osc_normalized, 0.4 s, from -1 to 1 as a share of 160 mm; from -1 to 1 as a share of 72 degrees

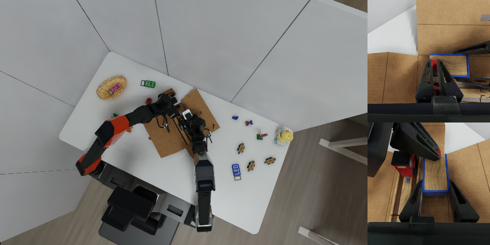R 473 -14 27, 53 70 -48, 80 -60 1, 40. L 500 26 47, 58 -40 -70, -58 -81 -2, 8. Camera 224 -130 1103, 19 8 -98, 41 -91 0

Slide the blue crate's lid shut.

[0.000, 0.000, 0.001, 0.000, 0.000, 0.000, -0.19, -0.006, -0.004, 0.000, 0.014, -0.001, 0.007, 0.55]
